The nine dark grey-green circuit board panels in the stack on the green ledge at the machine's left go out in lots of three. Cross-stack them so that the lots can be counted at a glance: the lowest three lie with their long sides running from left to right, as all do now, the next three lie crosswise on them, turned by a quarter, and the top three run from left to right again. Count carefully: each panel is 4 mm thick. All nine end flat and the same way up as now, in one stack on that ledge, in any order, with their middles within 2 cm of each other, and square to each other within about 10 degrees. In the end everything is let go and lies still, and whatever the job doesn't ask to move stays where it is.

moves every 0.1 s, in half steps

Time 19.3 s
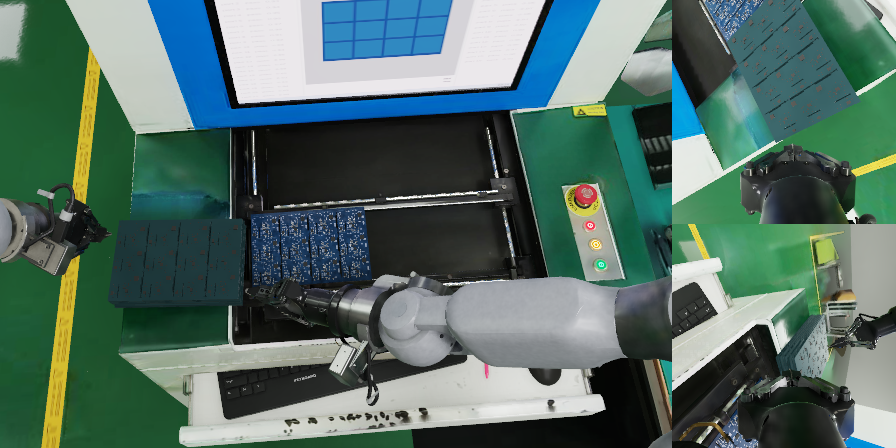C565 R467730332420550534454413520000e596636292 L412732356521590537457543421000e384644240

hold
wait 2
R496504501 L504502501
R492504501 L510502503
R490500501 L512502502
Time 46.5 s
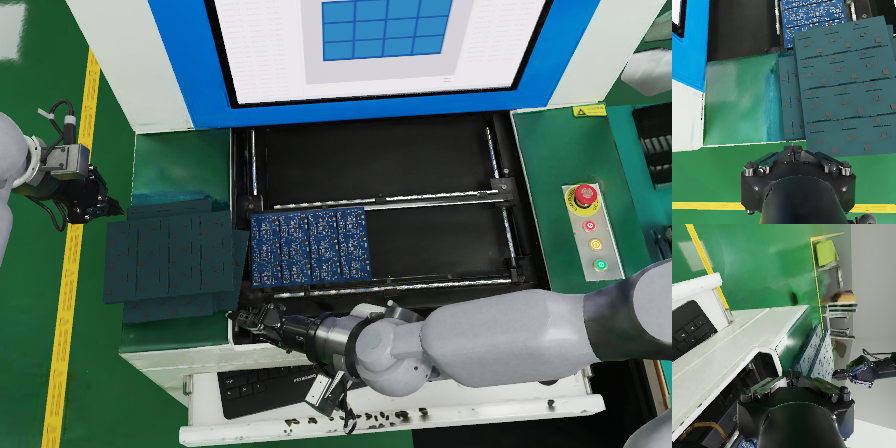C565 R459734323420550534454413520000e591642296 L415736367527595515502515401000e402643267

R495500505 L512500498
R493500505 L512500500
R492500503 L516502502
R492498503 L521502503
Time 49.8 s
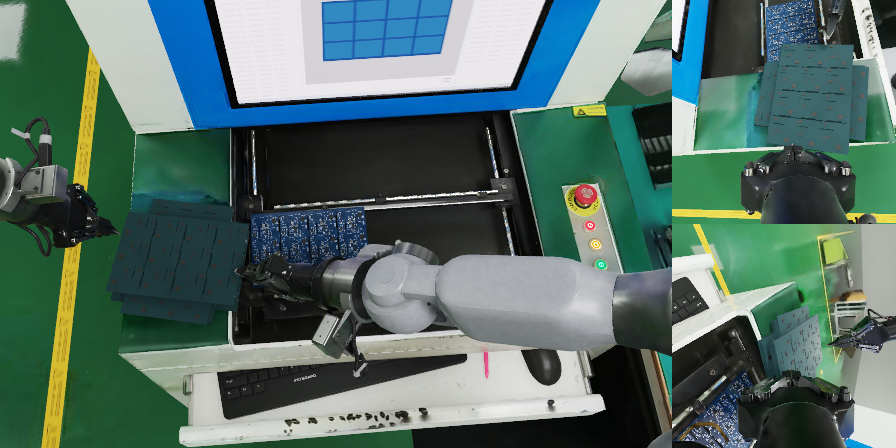C565 R464724339423556532449417522000e594634292 L417726352532593516503516401000e393635251

R523502554 L478498454
R523504552499500494500 L478502454502500498500e478492450
R525510557497500494500 L473504445e474498439
R524508561499502496500 L473506447502498498500
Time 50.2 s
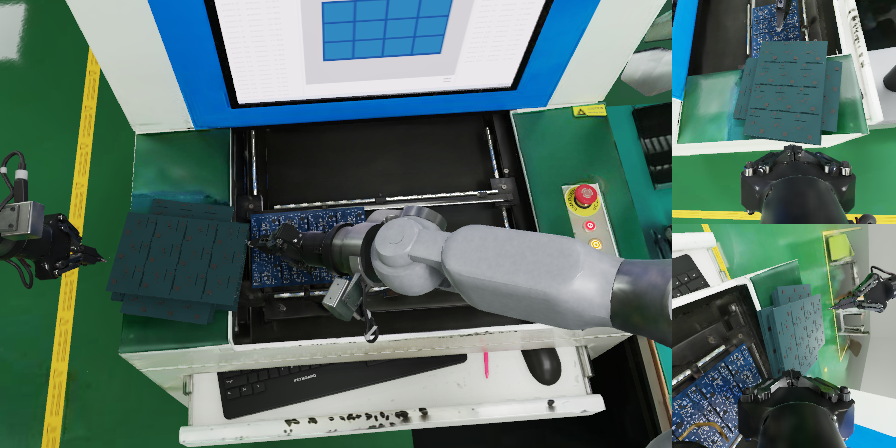C565 R468725350425558531447419523000e594635292 L413726341535592517503517401000e388635241

R516526532497502494500 L484520472
R508538513 L489532489504500499500
R506540503 L489536493
R507532505499500496500 L489534491
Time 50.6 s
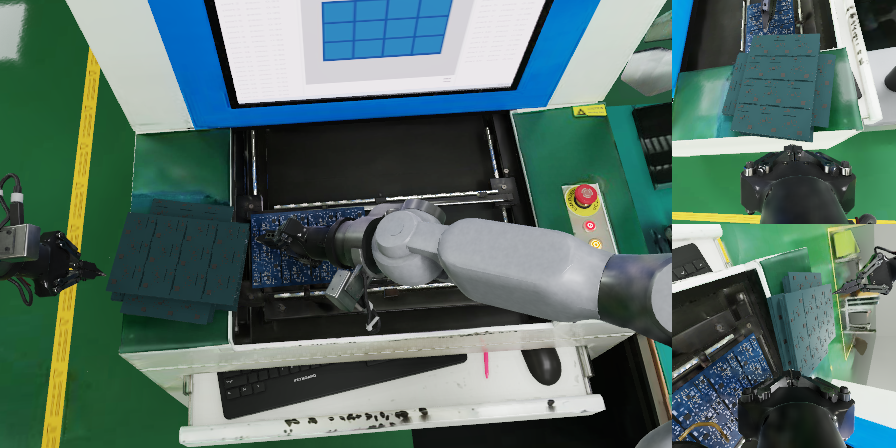C565 R469731353427560531445420524000e592637294 L412732338536591519504518402000e385638237

R505526505 L491526495500500500500
R502516504 L490516497
R504514501 L488514500
R502514500 L490512503
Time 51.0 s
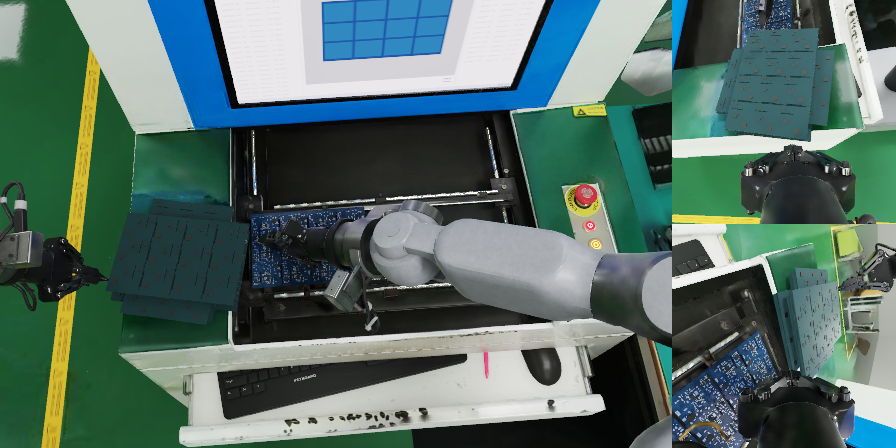C565 R469734354427561531444421524000e591638295 L412735338537591518504518402000e385639237

R504518499 L490516501
R504518499 L490516501
R502518500 L490518499
R502512500 L490512499
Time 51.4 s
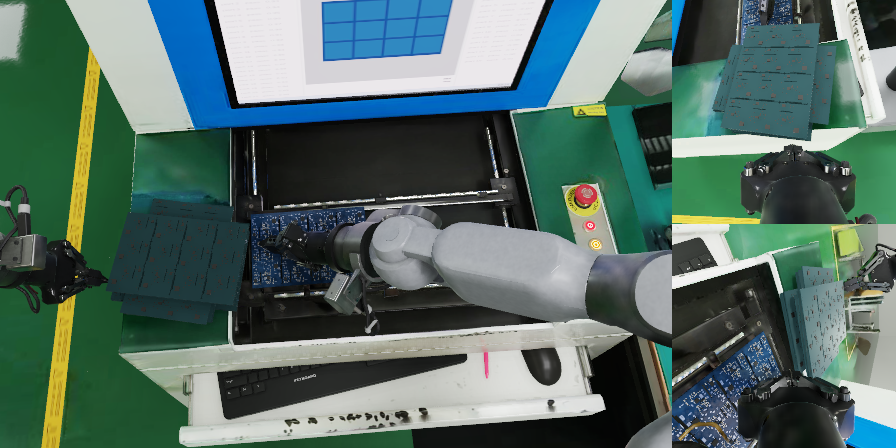C565 R469737354427561531444421524000e591640296 L412738338537591518504518402000e385640238

R502506500 L490506499
L490502501
L490502501
L490502501
L490502501
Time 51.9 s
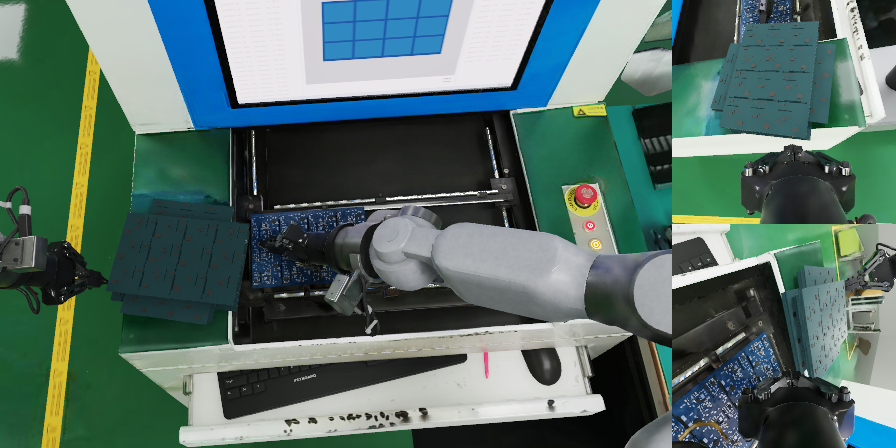C565 R470737354427561531444421524000e591640296 L412738338537591518504518402000e385640238

L492502501
L494500501
L496500501
hold
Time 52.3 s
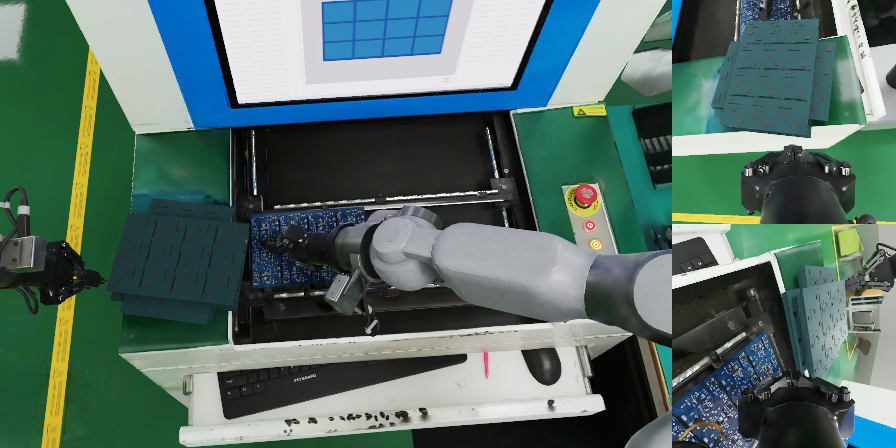C565 R470737354427561531444421524000e591640296 L411738338536591519504518402000e385640238

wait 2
R492500501 L504500499
R482502502 L508500499
R480500503 L512500498
R484498502 L512500498
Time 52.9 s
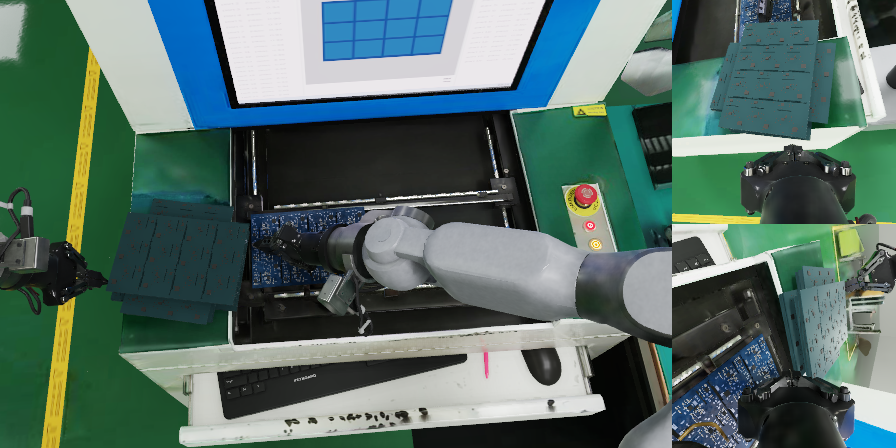C565 R467738354427561531444421524000e588640297 L412738337536591519504518402000e384640237

R489498505 L511500495
R489500507 L511498493
R491498509 L509498491
R493498509 L507498489
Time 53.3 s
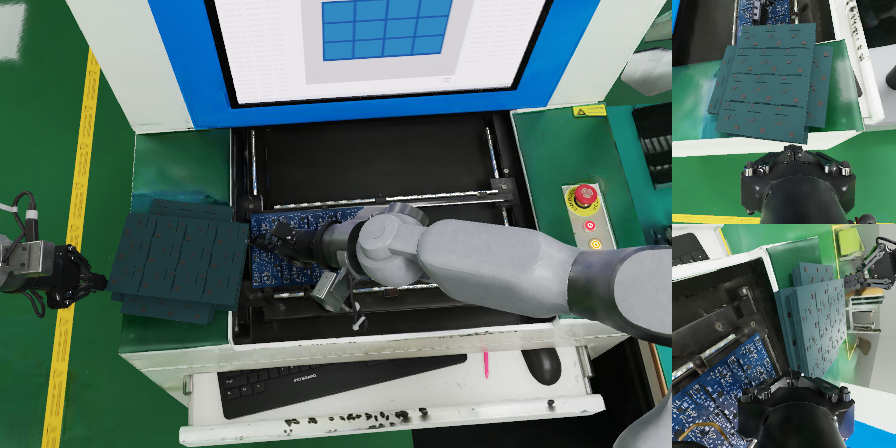C565 R465738356427561531444421524000e587641297 L414738336536591519504519402000e384640236

R493498509 L508500485
R489498509 L510500485
R491498505 L509498491
R493498505 L509498491
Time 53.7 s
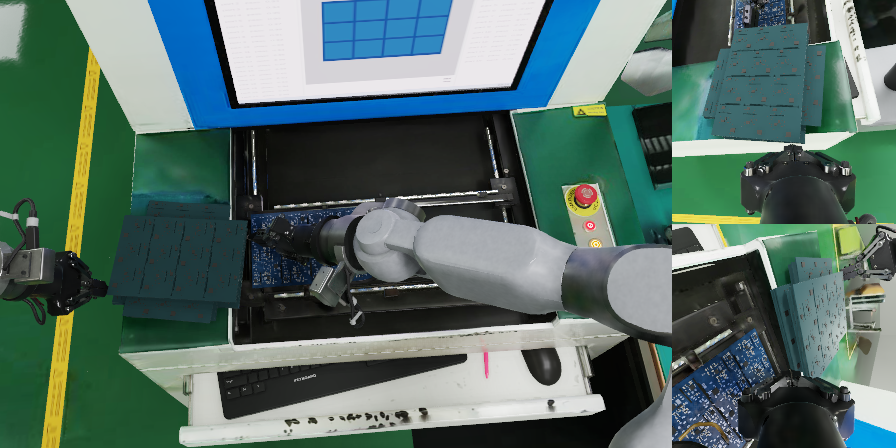C565 R465738358428561532444421524000e585641298 L414739334536591519504519402000e383640234

R491498505 L511498489
R490498503 L509498491
R494496499 L508498497
R496496497 L506498499
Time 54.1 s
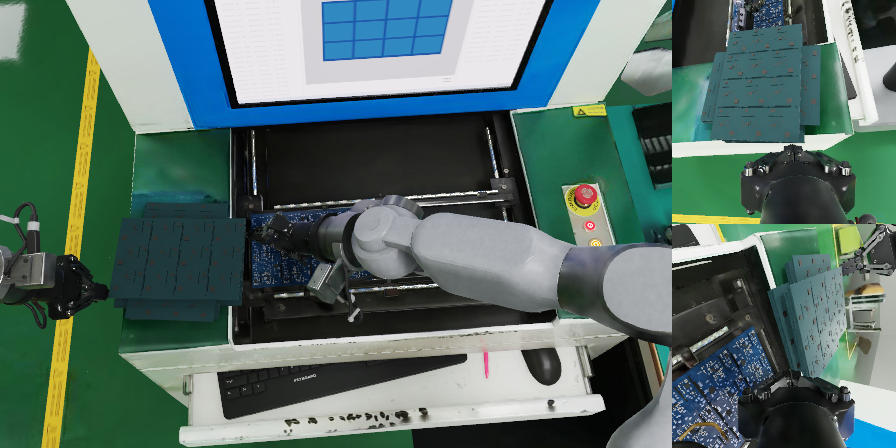C565 R464738359428561532444421524000e585642298 L415738332536591519504518402000e383640232

R496496497 L504498499
R496496497 L504498499
R496498497 L506498499
R496498497 L504498499
R496498497 L504498499
R496498497
R498498498
hold
R509494495 L492496501
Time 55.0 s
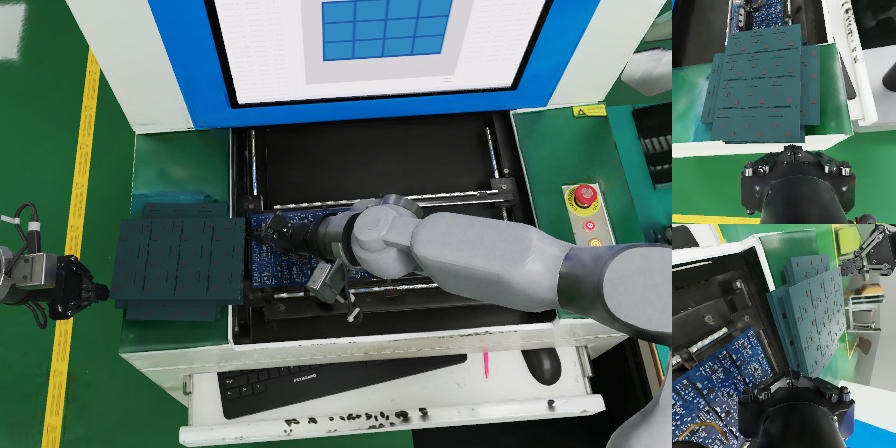C565 R464737358427561531444421524000e585641298 L415738332536591518504518402000e383640232

R521490493 L480492499
R537474493 L466472500
R546462494 L458456499
R559440484500502498540 L456428502502498500540
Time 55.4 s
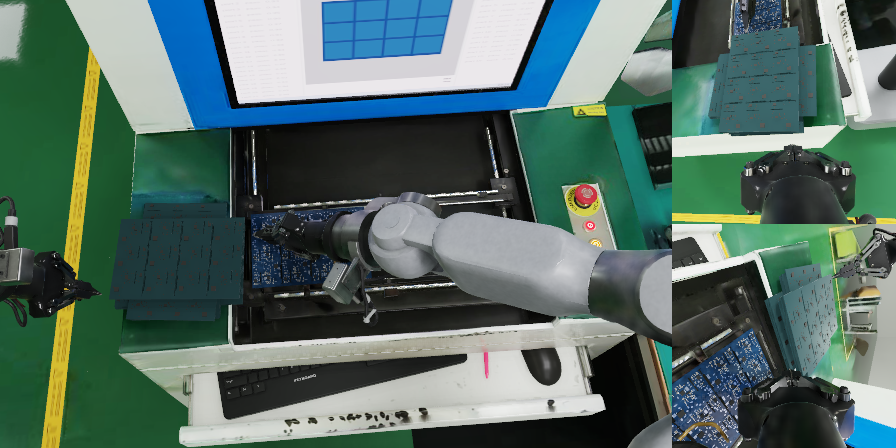C565 R470730355427561530444420524004e592637294 L410732331536591518503518402004e382640230

R567426473500500498540 L456410500502498500540
R571422471502500498540 L458406503502498500540
R570432467500502498540 L462412503502498500540
R544464480500502498540 L476450503502498502540
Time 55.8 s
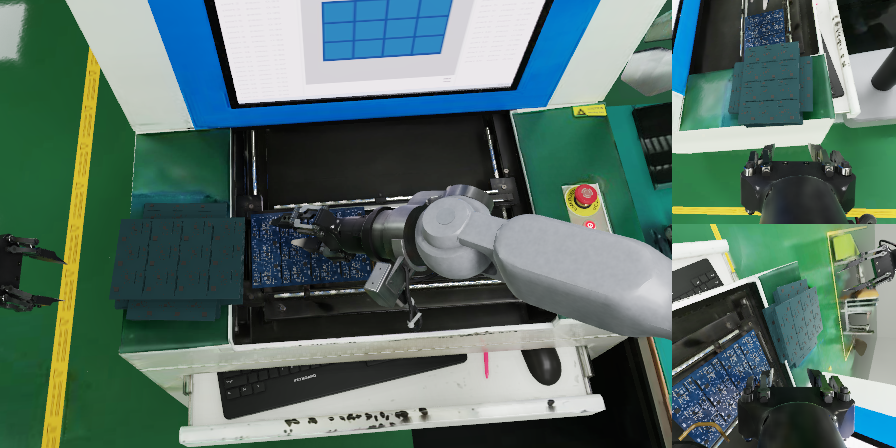C565 R481715349427561530444421524052e605629283 L403716330537591517503518402052e383637227

R518494496500502498535 L491482505502498502535e506486499
R508510501500502498520 L496500501498498500519e506488503
R509508505500502498508 L496500501498498500508
R509508505 L494502501
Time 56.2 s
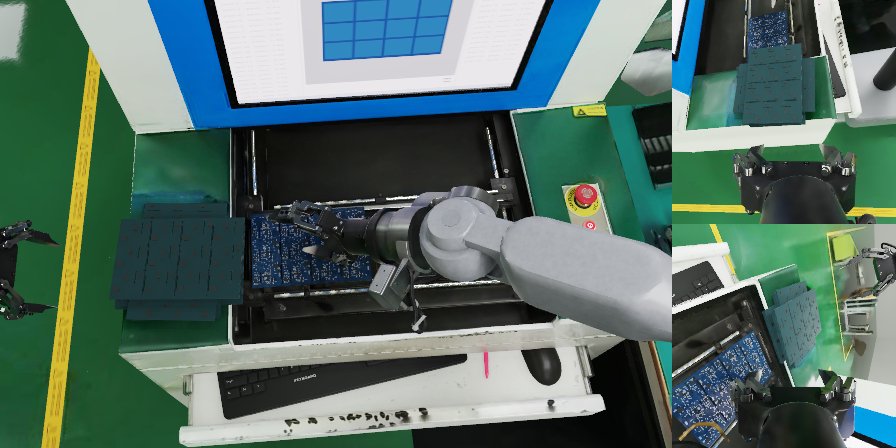C565 R482714348426561530444420524087e606628282 L403713331536591519503519402086e383635227

R509508505 L494504499
R507504505 L496502499
R504502503
R502502504
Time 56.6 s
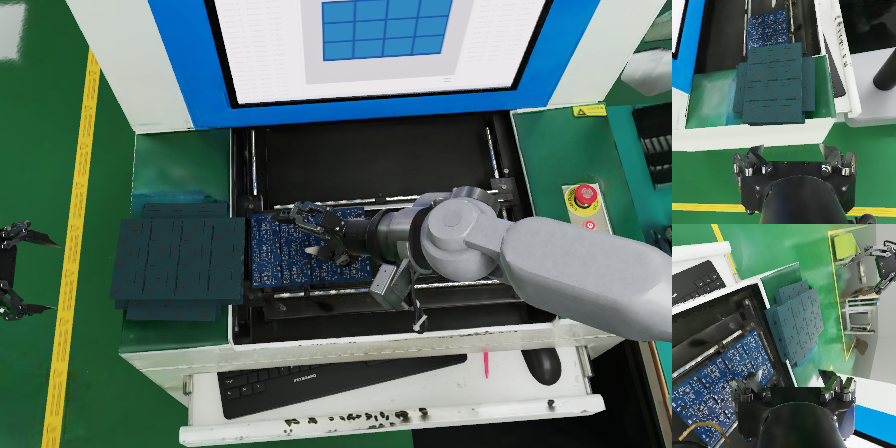C565 R483715348427561530444421524087e606628282 L402714331536591518503518402087e383635227

R502500504
hold
hold
hold
